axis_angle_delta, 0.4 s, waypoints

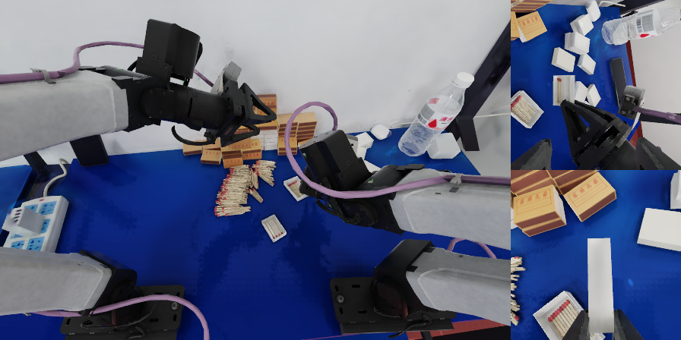R 242 -145 71, 71 -2 -70, -23 -95 -21, 12. L 268 -20 208, 23 -83 -51, -17 -55 82, 47. Camera -84 -5 540, 60 0 -80, -3 -100 -2

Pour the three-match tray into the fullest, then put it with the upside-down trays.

right position: -0.8 2.4 -0.6; rotation: -0.73 0.00 0.69 18.2; gripper: 1.2
left position: 0.0 0.1 -0.1; rotation: 0.76 0.50 -0.41 0.2; gripper: 4.8
